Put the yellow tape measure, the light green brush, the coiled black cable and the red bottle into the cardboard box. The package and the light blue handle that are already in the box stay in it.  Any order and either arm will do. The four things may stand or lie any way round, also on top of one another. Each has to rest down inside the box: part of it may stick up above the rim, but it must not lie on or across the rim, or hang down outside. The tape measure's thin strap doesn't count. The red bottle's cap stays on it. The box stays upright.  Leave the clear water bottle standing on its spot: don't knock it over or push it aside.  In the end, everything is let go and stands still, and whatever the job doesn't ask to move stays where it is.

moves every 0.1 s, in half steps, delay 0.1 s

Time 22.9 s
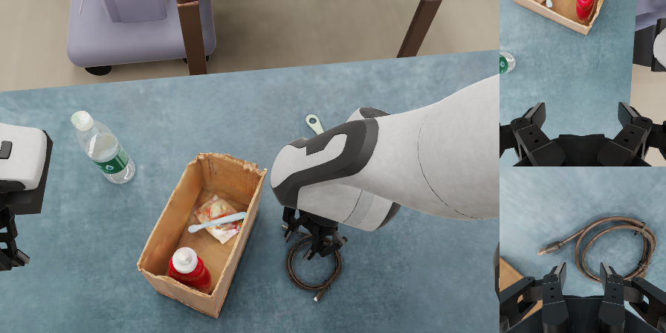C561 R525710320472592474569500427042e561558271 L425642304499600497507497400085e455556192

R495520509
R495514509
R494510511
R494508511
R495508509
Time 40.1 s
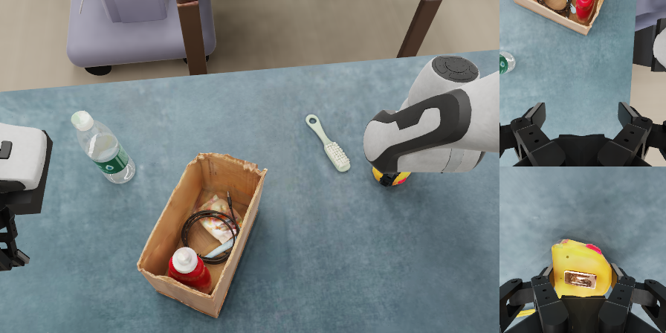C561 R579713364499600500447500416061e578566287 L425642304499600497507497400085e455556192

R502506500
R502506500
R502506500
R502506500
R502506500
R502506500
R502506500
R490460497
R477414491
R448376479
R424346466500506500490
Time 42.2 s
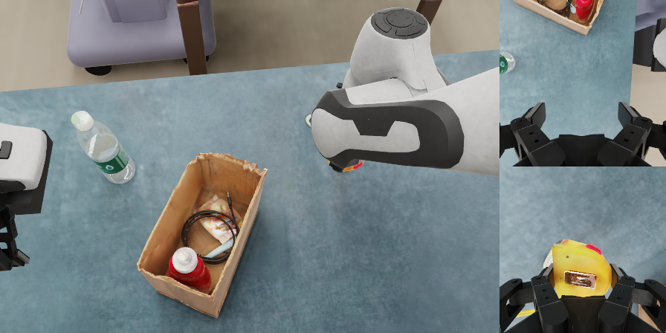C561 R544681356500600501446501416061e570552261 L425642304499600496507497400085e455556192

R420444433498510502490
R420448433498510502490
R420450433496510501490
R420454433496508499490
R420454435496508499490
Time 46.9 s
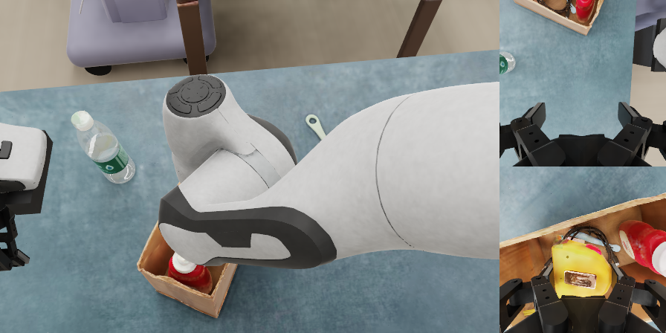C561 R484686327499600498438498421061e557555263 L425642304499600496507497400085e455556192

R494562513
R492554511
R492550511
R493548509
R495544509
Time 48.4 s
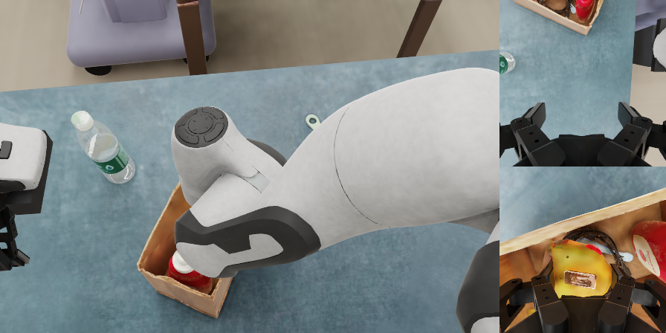C561 R485700327500600499438499422067e552560272 L425642304499600496507497400085e455556192

R495514507502498498511
R495512505
R496508503
R495504505
R497502504
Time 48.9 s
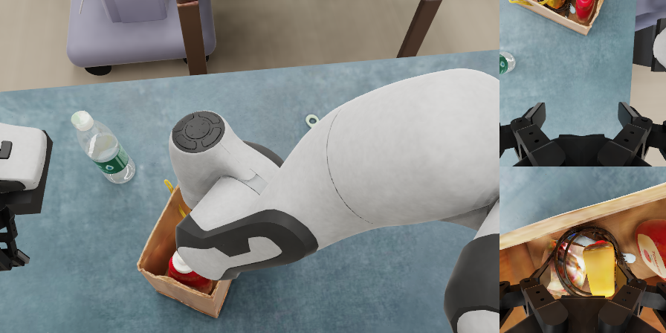C561 R484702328500600500439500421078e551561273 L425642304499600496507497400085e455556192

hold
hold
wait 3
R502450498
R503400496
R505354495
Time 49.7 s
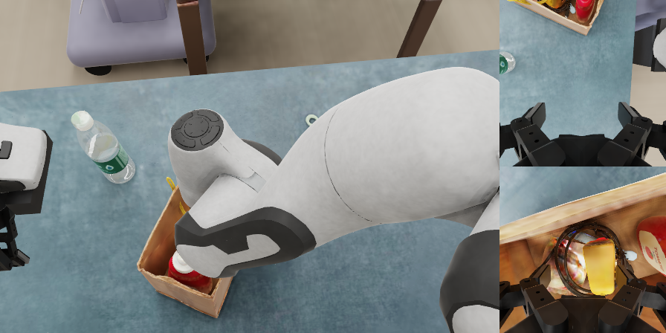C561 R483699329500600500438501421078e553560271 L425642304499600496507497400085e455556192

R508324489
R519320490
R531332494498498502500
R553384513496502501467
R569434529494506501467
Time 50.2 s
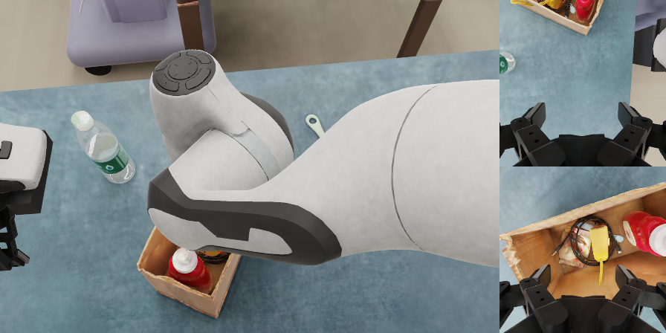C561 R485669332500600503437503422074e559553258 L425642304499600496507497400085e455556192

R577472541492508501471
R578496547492510501480
R576504551492510501489
R568506547492510501500
R564508549492508503500
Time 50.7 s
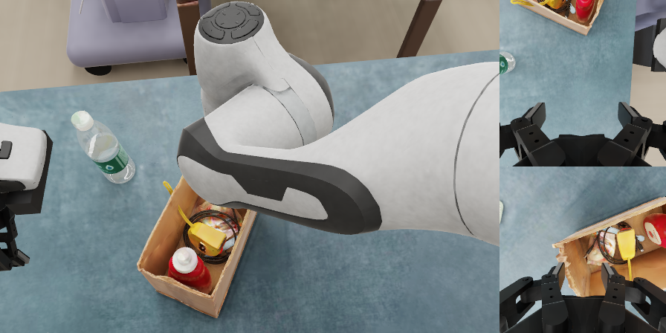C561 R499666344501600503431503428045e563552256 L425642304499600496507497400085e455556192

R564512553492508503500
R561512555494508503500
R561516559494508503500
R560520561494508503500
R559522560496508503500
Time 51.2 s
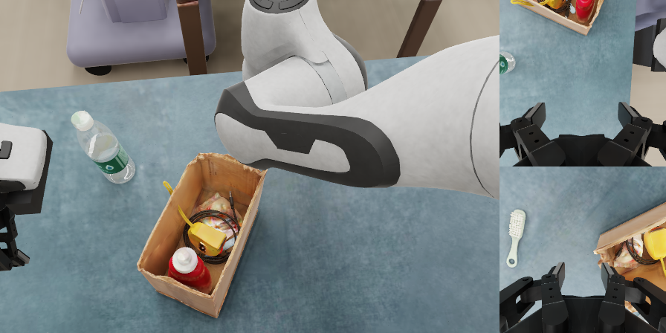C561 R512668355501600502425502434045e564553261 L425642304499600496507497400085e455556192

R558526562496508503500
R558528564496508503500
R556530564497508504500
R556536566498508502500
R556540566500508502500
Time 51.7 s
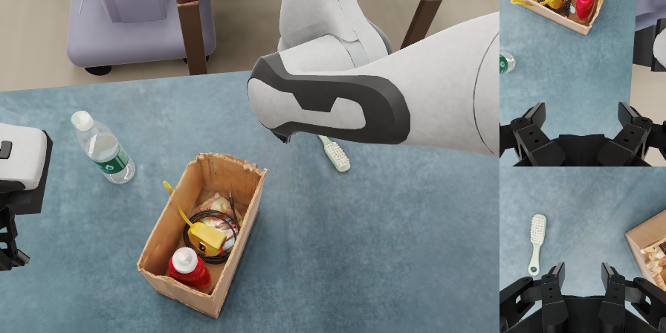C561 R525673366501600500419501441045e566556269 L425642304499600496507497400085e455556192

R554542566500506502500
R552548563500506502500
R552552563500506502500
R550554561500508502500
R545564558499508504500
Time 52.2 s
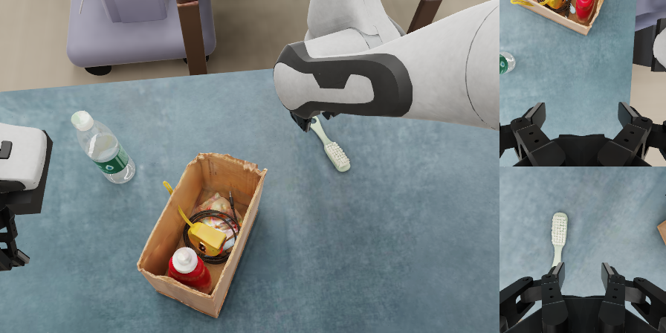C561 R536682377501600500415501448045e566561278 L425642304499600496507497400085e455556192

R541570554499508504500
R536570549499506504500
R523552537
R512546530500504502500
R505540523
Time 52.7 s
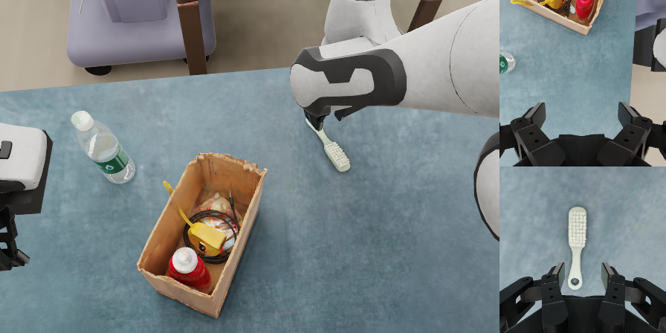C561 R543694384501600500412501453045e567567287 L425642304499600496507497400085e455556192

R502536518500502502500
R502534514500504502500
R502528512
R500524512
R500518512502504502500
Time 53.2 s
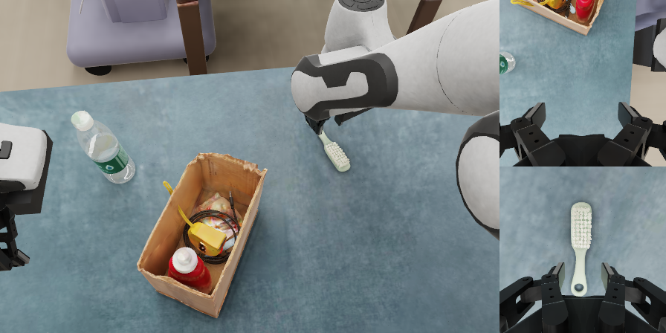C561 R544701385501600499411501454045e567571292 L425642304499600496507497400085e455556192

R498516512
R501516510
R501516510
R499510508
R499506508
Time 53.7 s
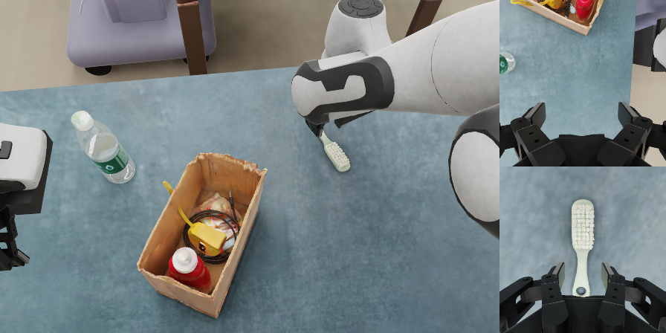C561 R545704386501600499411501455045e567572293 L425642304499600496507497400085e455556192

R497500508
R497498508
R497498508
R497498506
R497498504
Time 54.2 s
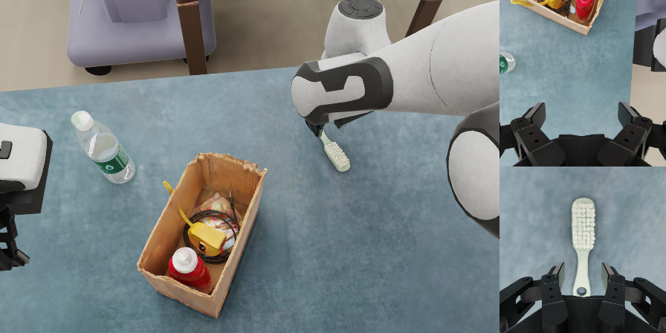C561 R545704387501600500411501455045e566573294 L425642304499600496507497400085e455556192

hold
hold
hold
R498518500
R498530500
R500538500
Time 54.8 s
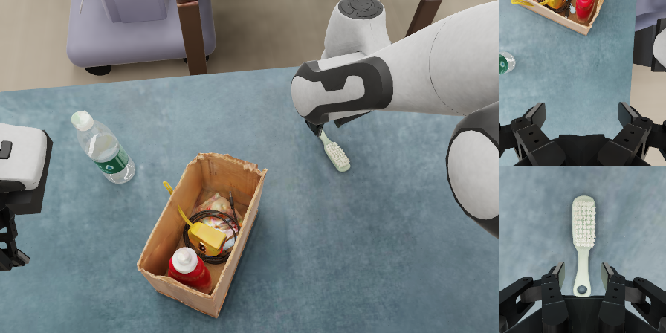C561 R544705387501600500411501455045e566573294 L425642304499600496507497400085e455556192

R500540500
R500534500
R500526502
R500520502
R502516502
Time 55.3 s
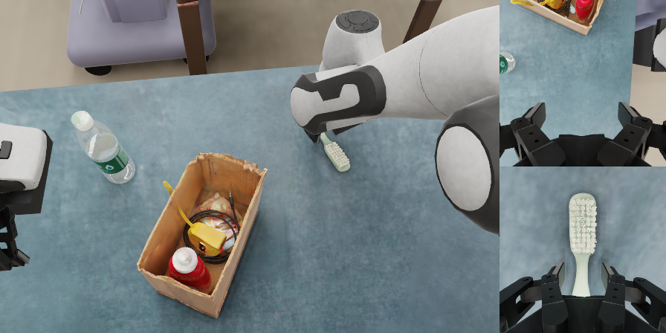C561 R544712386500600500410500455045e566576297 L425642304499600496507497400085e455556192

R502516502
R502514502
R500508502
R500504502
hold
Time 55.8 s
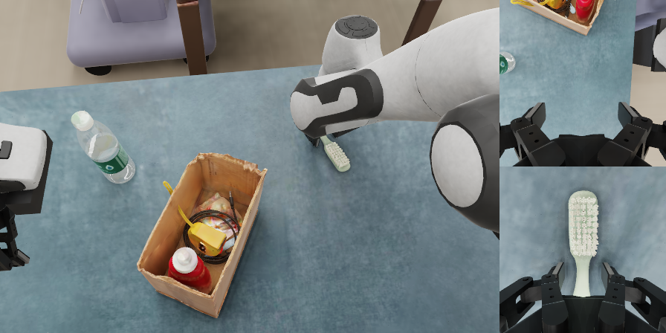C561 R544714387500600500410500456045e566578298 L425642304499600496507497400085e455556192

hold
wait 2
R500500500500502500460
R500500500500502500460
R498500500500502500460
R498500500500500500467
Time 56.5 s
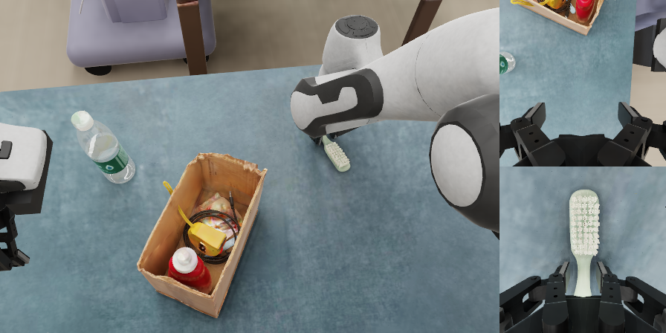C561 R545714387500600500410500456024e566578298 L425642304499600496507497400085e455556192

R498500500500500500476
R498500498500500500479
R498500498500500500479
R500500498500502500479
hold
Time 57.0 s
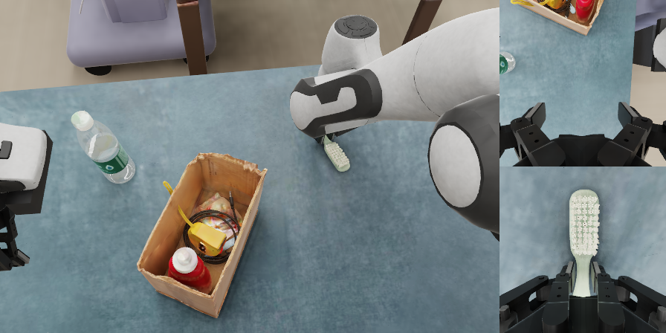C561 R544714387501600500410500456021e566577297 L425642304499600496507497400085e455556192

R497460496500492502490
R495420493502480502490
R488388486502464502490
R483368474500454502490
R476366454498446502490
R474374438498442502490
R470390425498442502490
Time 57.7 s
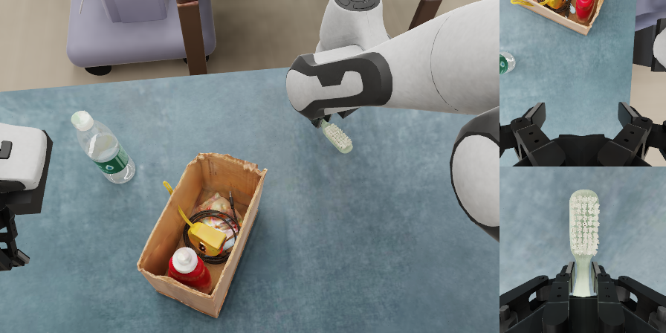C561 R539695388499600503424501435021e566569290 L425642304499600496507497400085e455556192

R465400417498440502490
R458414408498440502490
R452422405498440502490
R452434403498442500490
R454442403498446500490
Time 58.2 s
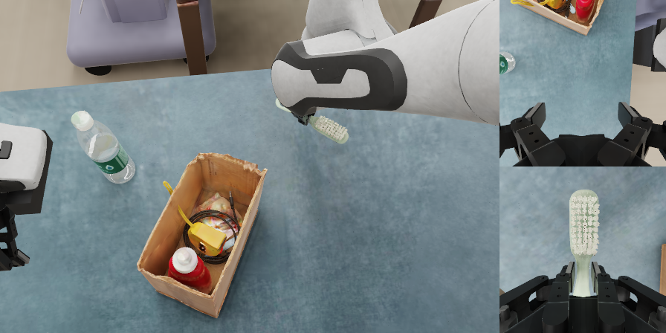C561 R527680377495600504451501413021e567561278 L425642304499600496507497400085e455556192

R470458419498456500490
R470464419496458499490
R467468417496454499490
R473474428496460499490
R466474423498458498490
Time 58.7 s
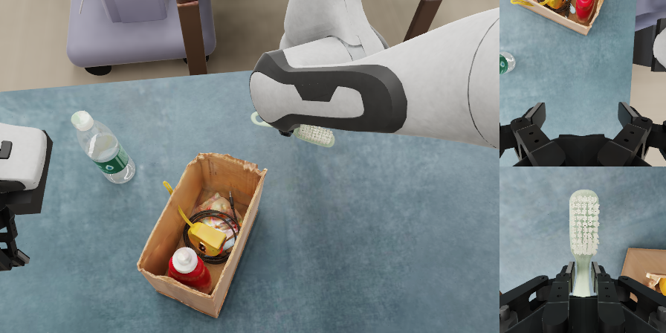C561 R517674366492600503475501403021e566556270 L425642304499600496507497400085e455556192

R461474418498456498490
R470478425498462498490
R464478421498460498490
R463478418498456498490
R471482428498460498490
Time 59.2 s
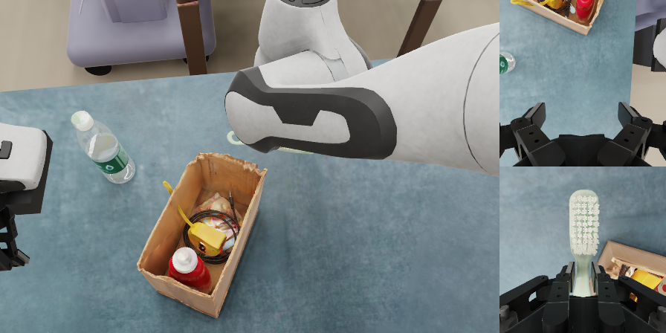C561 R507671357491600501498501400021e565554264 L425642304499600496507497400085e455556192

R468484423498458498490
R464486421498456500490
R473488430496462497490
R468488425496458497490
R464488423498454498490
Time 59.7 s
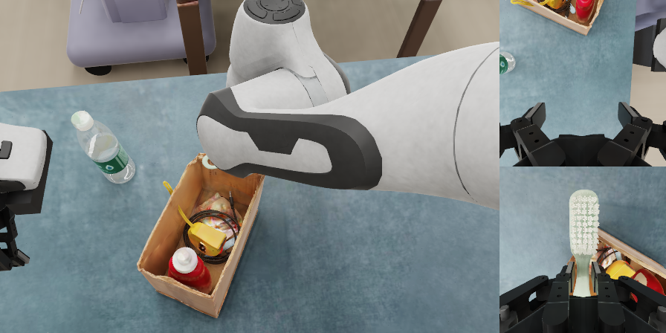C561 R496669346489599499521501402021e563553260 L425642304499600496507497400085e455556192

R473490432498460498490
R471492430498460498490
R475492432498462498490
R478494437498464498490
R489494446499470496490
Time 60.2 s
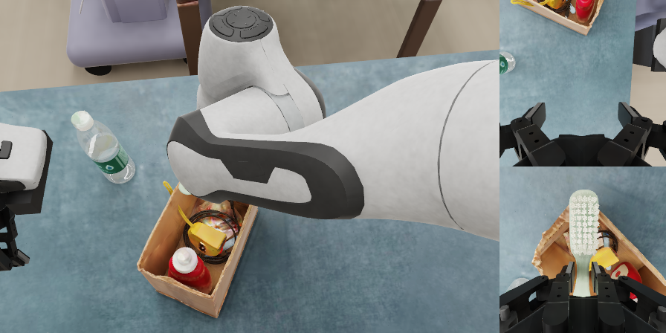C561 R486668337488599496542502409021e562552257 L425642304499600496507497400085e455556192

R485478444499464496490
R478462437496456497490
R485464448496464497490
R495470463498476498490
R509482479499486496490
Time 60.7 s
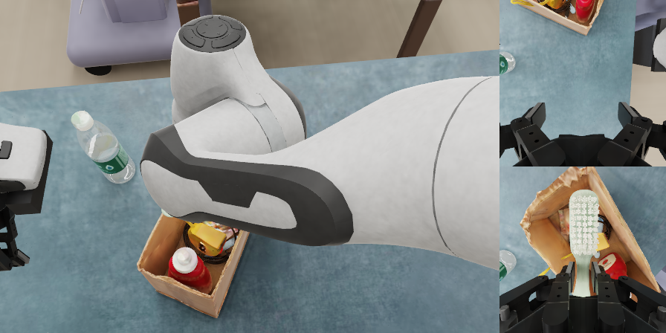C561 R480664329488599494558502419021e561552255 L425642304499600496507497400085e455556192

R518490488499490496490
R519496490499492496490
R517496490497494496490
R517496492499496496490
R513494494
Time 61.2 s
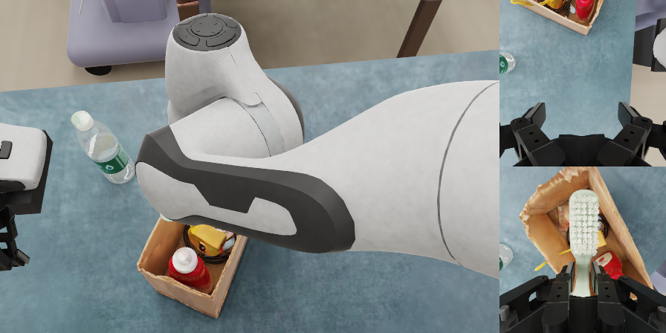C561 R481664328489599492561500420021e561551253 L425642304499600496507497400085e455556192

R506496497
R504498497
R503502496
R502504498
R502504498
